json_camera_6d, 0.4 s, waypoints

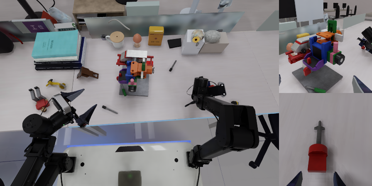R 399 -21 839, 63 -21 75, 22 97 9, 39. L -206 22 578, 74 -62 27, 67 69 -27, 86. Camera 793, 1 -39 -92
{"right": {"position": [0.399, -0.021, 0.839], "rotation": [0.742, -0.106, -0.661, 0.215, 0.973, 0.086], "gripper": 0.039}, "left": {"position": [-0.206, 0.022, 0.578], "rotation": [0.015, -0.382, -0.924, 0.671, 0.689, -0.274], "gripper": 0.086}}

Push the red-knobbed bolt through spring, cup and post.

{"right": {"position": [0.410, -0.028, 0.855], "rotation": [0.750, -0.102, -0.653, 0.214, 0.972, 0.093], "gripper": 0.038}, "left": {"position": [-0.206, 0.022, 0.578], "rotation": [0.015, -0.384, -0.923, 0.671, 0.689, -0.275], "gripper": 0.086}}
